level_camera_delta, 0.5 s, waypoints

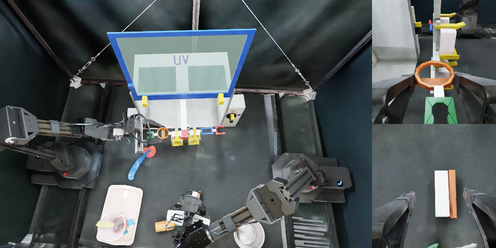R 29 928 66, 18 70 69, 97 -2 -23, 58. L -85 839 314, 96 26 8, 7 4 -100, 45. Camera 1000, 1 92 39, 100 -1 0

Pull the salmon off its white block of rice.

R504517485496502501501 L500500500500500500455
